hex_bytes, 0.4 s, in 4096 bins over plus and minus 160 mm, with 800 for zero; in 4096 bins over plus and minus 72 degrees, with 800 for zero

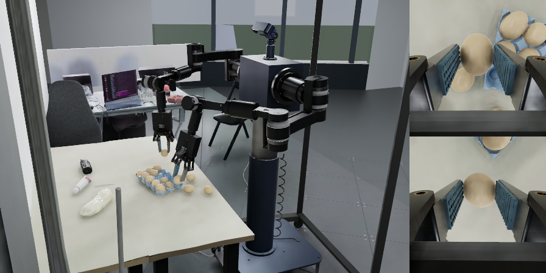R -208 750 1860, 2 100 4, -99 2 14, 37. L -114 767 1581, -27 96 -7, -76 -17 63, 38. Camera 867, 0 34 94, 100 0 0

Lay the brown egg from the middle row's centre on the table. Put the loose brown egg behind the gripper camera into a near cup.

28B8A083D7F96768199E95A5CFD8707A673C5E09C9
